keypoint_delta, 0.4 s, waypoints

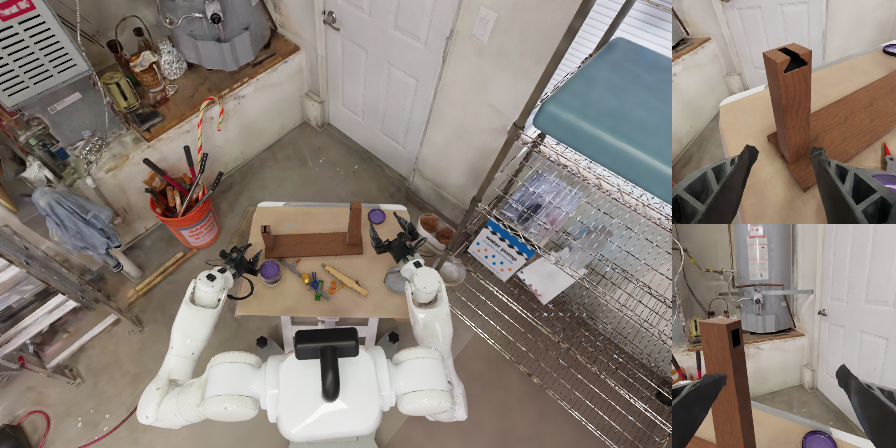R 176 1028 616, -39 9 91, 92 -1 40, 85. L -268 1181 572, 37 51 78, 88 9 -47, 46. Camera 1283, 2 86 50, 100 -2 0

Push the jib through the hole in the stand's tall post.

R474467492455543414413544477 L544483518528526431573513466
